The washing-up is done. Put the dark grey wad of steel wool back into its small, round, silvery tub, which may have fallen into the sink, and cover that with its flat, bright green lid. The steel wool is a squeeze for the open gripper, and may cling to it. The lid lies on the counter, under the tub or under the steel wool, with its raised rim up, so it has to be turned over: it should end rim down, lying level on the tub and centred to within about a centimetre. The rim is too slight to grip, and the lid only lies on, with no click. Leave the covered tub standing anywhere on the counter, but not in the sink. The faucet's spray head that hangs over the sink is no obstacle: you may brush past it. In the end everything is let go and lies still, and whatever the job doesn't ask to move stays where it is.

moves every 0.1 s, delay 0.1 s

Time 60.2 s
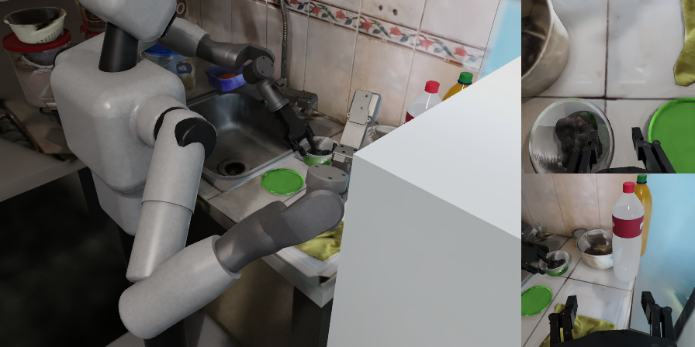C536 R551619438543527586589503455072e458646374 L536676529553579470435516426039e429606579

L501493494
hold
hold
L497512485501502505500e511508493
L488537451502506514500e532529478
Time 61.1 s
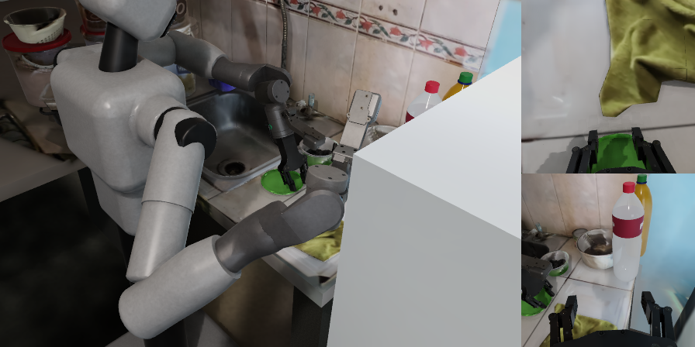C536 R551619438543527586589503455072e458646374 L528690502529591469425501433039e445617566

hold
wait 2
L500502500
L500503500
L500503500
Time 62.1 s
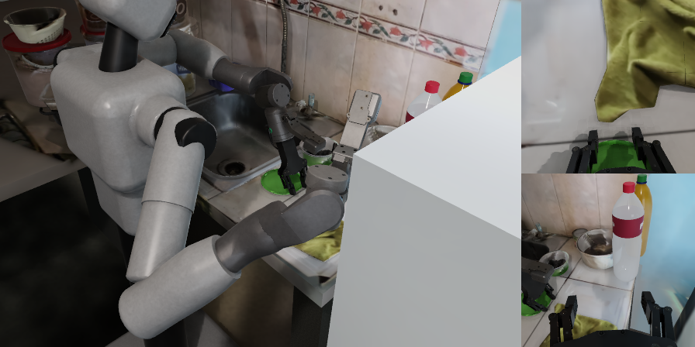C536 R551619438543527586589503455072e458646374 L528691502528591469426500433039e445616566

L501503500
L500503500
L500504501e502492499
L500504501e502490499
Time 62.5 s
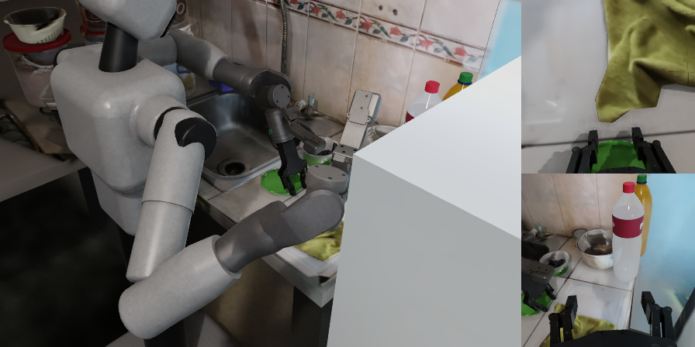C536 R551619438543527586589503455072e458646374 L528692501528591468426500433039e446616566

L501503503
L501503501
L501503500
L500503500
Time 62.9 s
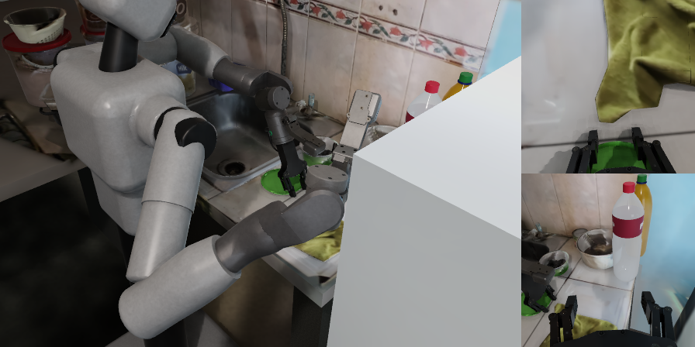C536 R551619438543527586589503455072e458646374 L528693502529591469426500433039e446614565

L500504500
L500504500
L500500500
hold
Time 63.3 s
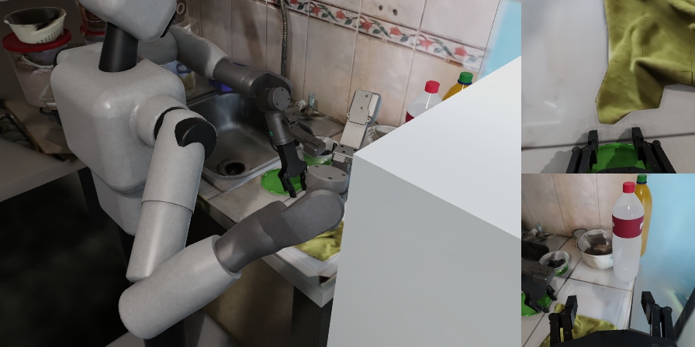C536 R551619438543527586589503455072e458646374 L528694502529591469426500433039e446614565

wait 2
L497500504
L493500508
L491500511
L491500512
L491500512
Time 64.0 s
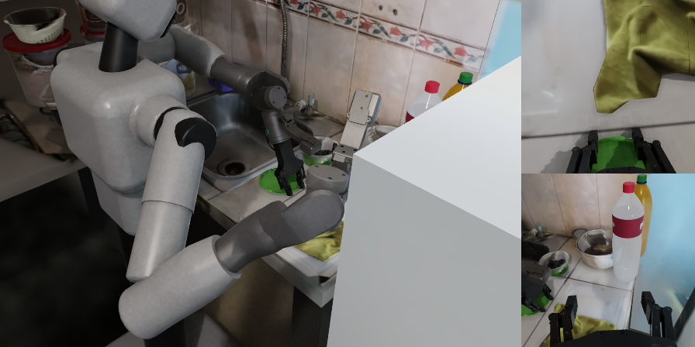C536 R551619438543527586589503455072e458646374 L525694504528591469426500433039e444613568

L491500512e491491509
L491500511e491489509
L491500512
L495500508
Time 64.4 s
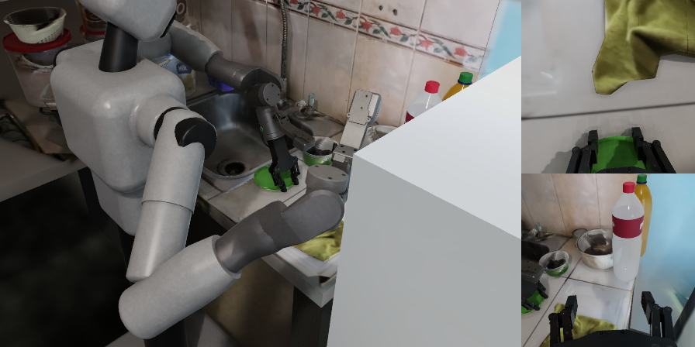C536 R551619438543527586589503455072e458646374 L522694508528591469426500433039e440611571

L495500507
L494500508
L494500508
L495500507
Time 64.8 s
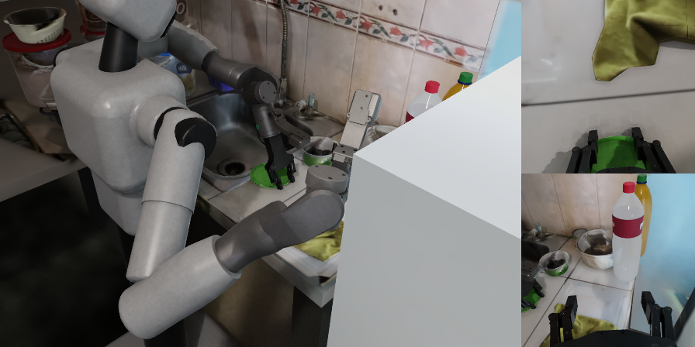C536 R551619438543527586589503455072e458646374 L519694511528591469426500433039e438610573

L495500507
L495500507e495492504
L496500506e496492503
L496500506
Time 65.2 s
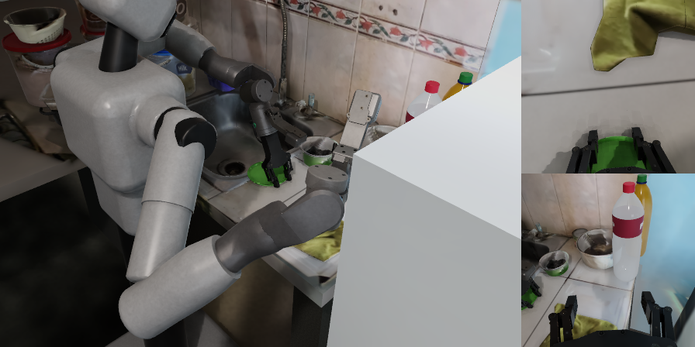C536 R551619438543527586589503455072e458646374 L517694513528591469426500433039e436608575

L496500505
L497500505
L497500505
L497500504
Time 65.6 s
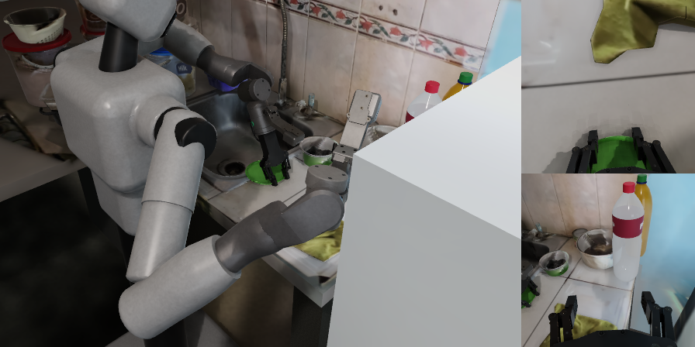C536 R551619438543527586589503455072e458646374 L516694515528591469426500433039e435607576

L498500504
L498500503
L498500503
L498500503
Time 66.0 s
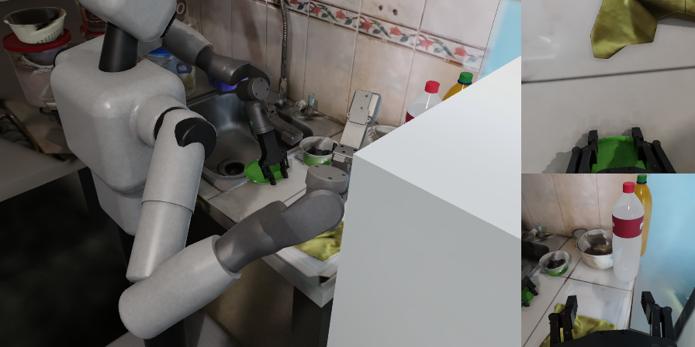C536 R551619438543527586589503455072e458646374 L515694516528591469426500433039e433607577

L498500504
L498500504
L498500504
L497500504
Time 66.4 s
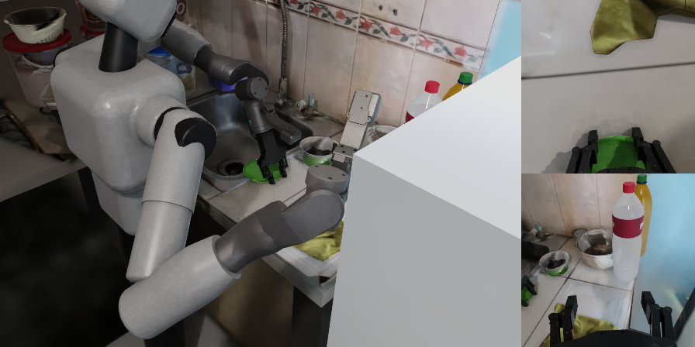C536 R551619438543527586589503455072e458646374 L514694517528591469426500433039e433607577

L497500504
L498500503
L499500503
L499500502
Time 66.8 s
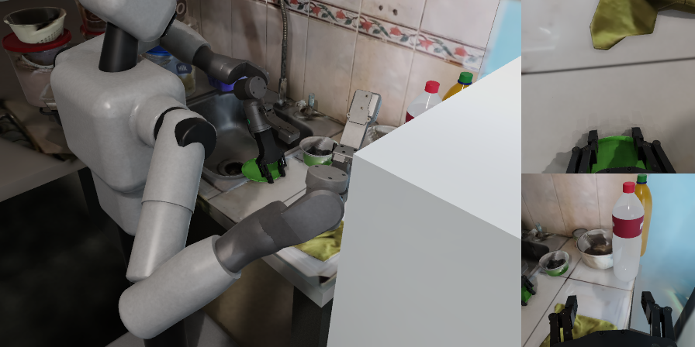C536 R551619438543527586589503455072e458646374 L513694518528591469426500433039e431607578

hold
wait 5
L498485502500502498496
L496470504501503496500
L495475506502504493500
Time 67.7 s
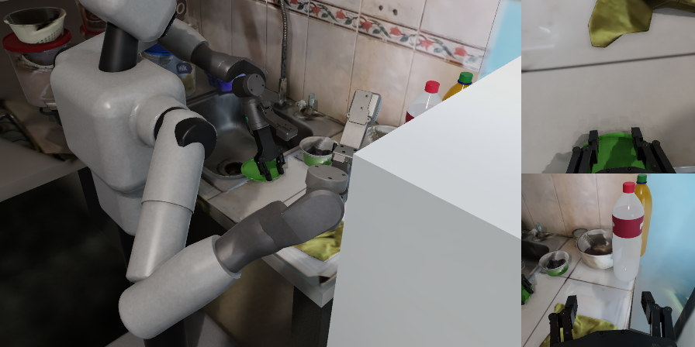C536 R551619438543527586589503455072e458646374 L512690519529590469425502434037e429605579

L492488507503506491500
L489496508503506491500
L492498505502504495500
L492498504502504495500
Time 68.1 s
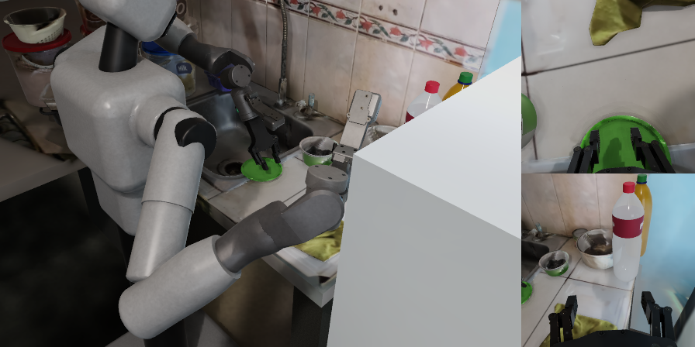C536 R551619438543527586589503455072e458646374 L510685522538588470421514440036e421601583

L491496506503506491500
L488497509503506490500
L487497509503506491500
L487497508503506491500
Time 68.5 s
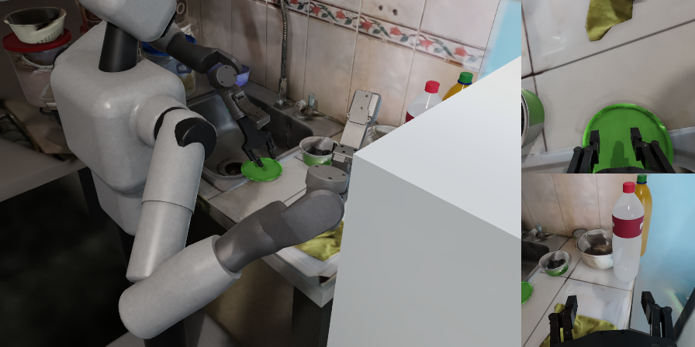C536 R551619438543527586589503455072e458646374 L506684525546583470419527448036e413600586

L488497508503506491500
L488498508503506491500
L488498509503506491500
L487498509503507491500
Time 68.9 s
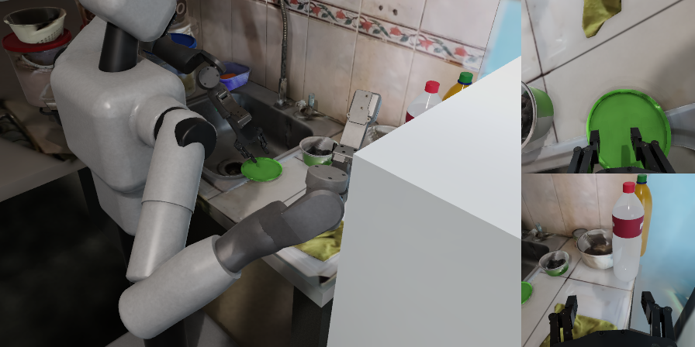C536 R551619438543527586589503455072e458646374 L502682529555577469419541457036e403600589

L488497509503506491500
L488497509503506491500
L488497508503506491500
L489498509503505492500
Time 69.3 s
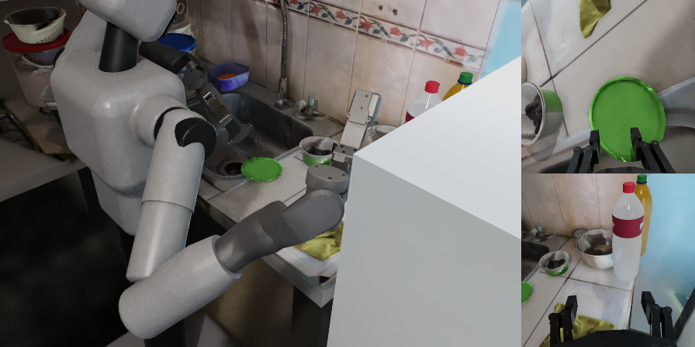C536 R551619438543527586589503455072e458646374 L497681533563570467422554468036e392600589

L490498508502505492500
L491498507502505492500
L492499506502504494500
L493499505502503495500
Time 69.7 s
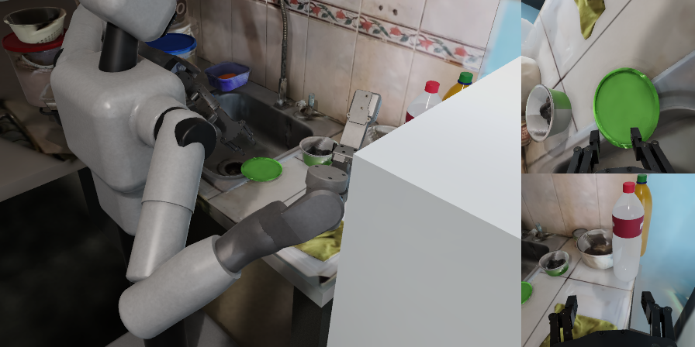C536 R551619438543527586589503455072e458646374 L494680536568564464427565477036e382602589

L494498506502503495500
L494499505501503495500
L495499505501502496500e485509497
L495500505501502497500e486509497
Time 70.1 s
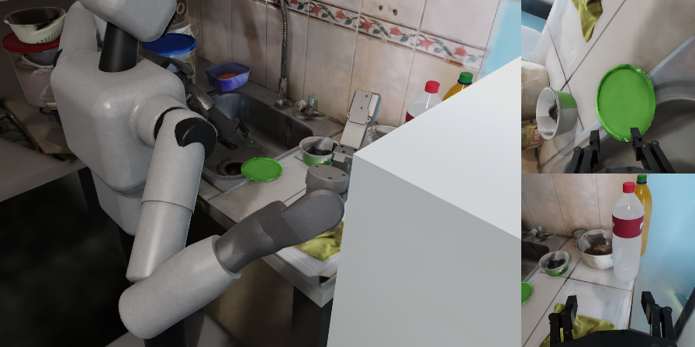C536 R551619438543527586589503455072e458646374 L491679537571559462432571482036e377603588

L496498504501502496500
L497499504501501497500
L497501503500501498500
L497500502500502498500
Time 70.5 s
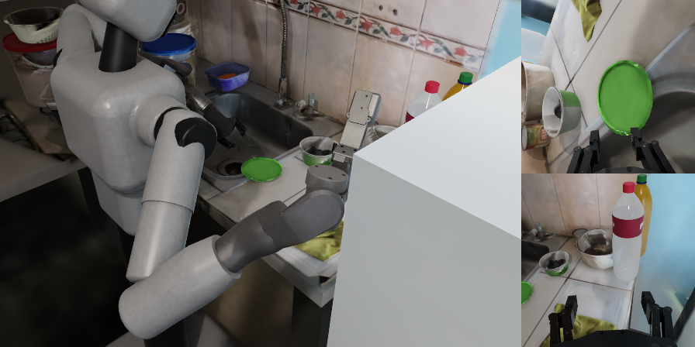C536 R551619438543527586589503455072e458646374 L490678539573556461435574485036e372605587

L497501504501501498500
L497500504501501498500
L497500503501501498500
L498500504501501498500
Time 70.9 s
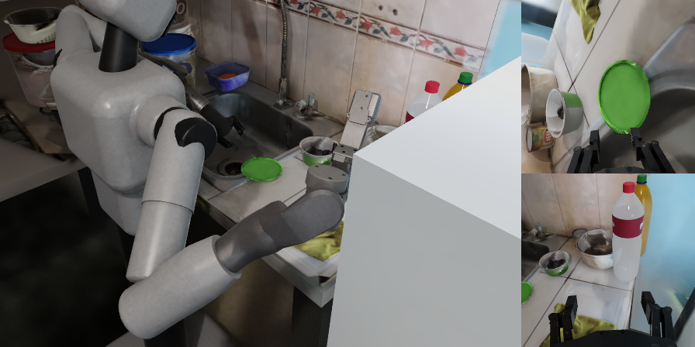C536 R551619438543527586589503455072e458646374 L489678540574554460437577488036e370606587

L498500503500501498500
L498501503500501498500e493507498
L497501503501501498500e492507497
L498500503501501498500
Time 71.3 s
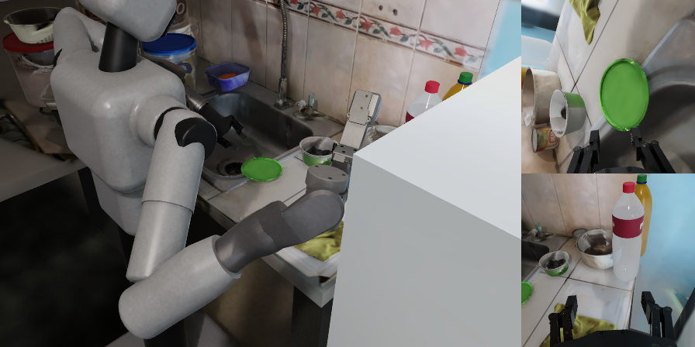C536 R551619438543527586589503455072e458646374 L488678540575552459439579490036e368607586

L498499503501501498500
L498499503501501498500
L498500503500501498500
L499501502
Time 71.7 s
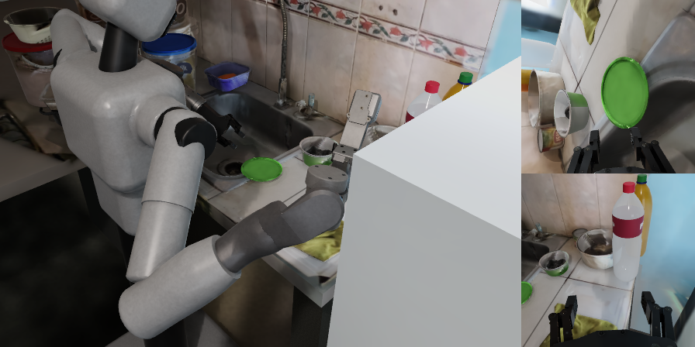C536 R551619438543527586589503455072e458646374 L487677541576550458442581493036e366608585

L499502502
hold
hold
L501501502501500499500e501501500
L505502505502501496500e503505501
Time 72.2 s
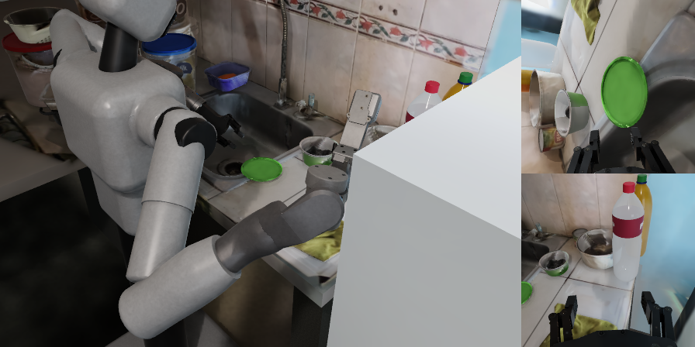C536 R551619438543527586589503455072e458646374 L487677542576550458443582493036e365608585

L510504507504503492500e505510502
L512507507506505489500e507515503
L510511505506507487500e508519502
L506515502505508487500e507522501
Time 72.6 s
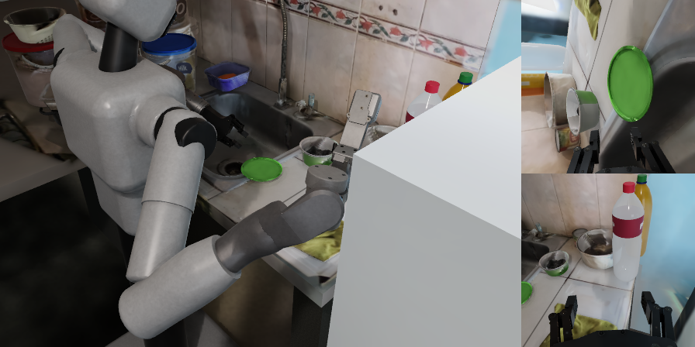C536 R551619438543527586589503455072e458646374 L490679544580542457454589502036e367613586

L501519499504508488500e506524499
L496521496503508489500e504525498
L492522493501508491500e502524496
L489521492500508494500e501521496
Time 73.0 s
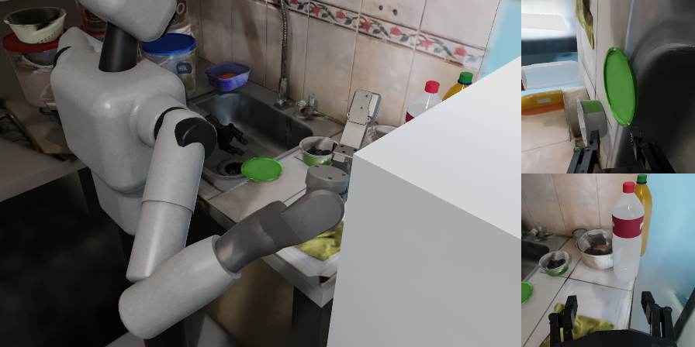C536 R551619438543527586589503455072e458646374 L490686544580530449473595513036e369621585

L490518494500506496500e500516496
L494511497500503498500e500510497
L498504498e500504499
hold
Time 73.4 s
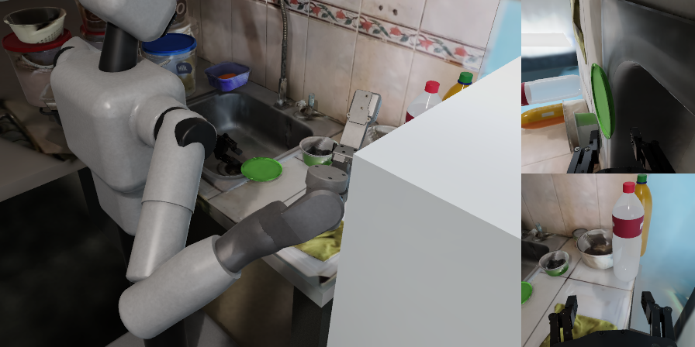C536 R551619438543527586589503455072e458646374 L486692542578527443478596515036e369627584

L501499499
L501499499
L501499499
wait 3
L504501497500500500494
L507503495500500500494
L507503496
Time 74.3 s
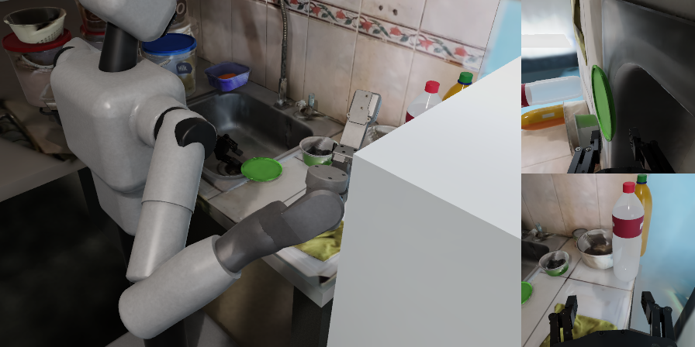C536 R551619438543527586589503455072e458646374 L487692541578526443479597515032e370628584

L506503497
L506503497
L505502496
L504502497
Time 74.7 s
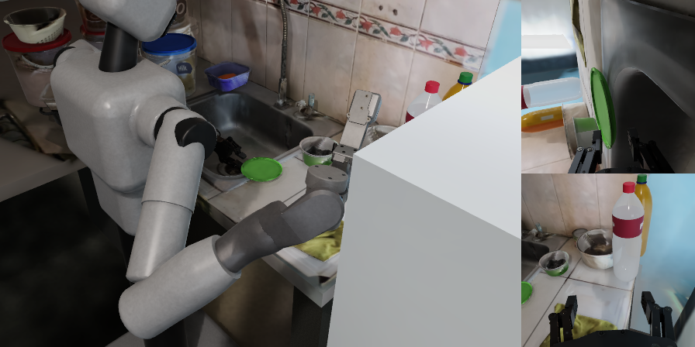C536 R551619438543527586589503455072e458646374 L490693539578526443479597515030e372630584

L504502498
L505502498
L504501498
L504500498
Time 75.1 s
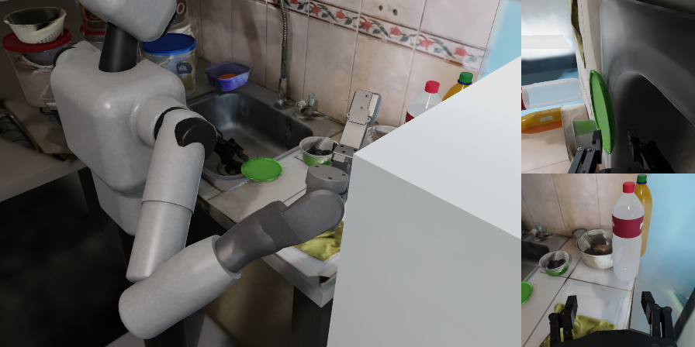C536 R551619438543527586589503455072e458646374 L491694538578526443479597515030e374631584

L503501499
L503501499
L502501499
L503500499
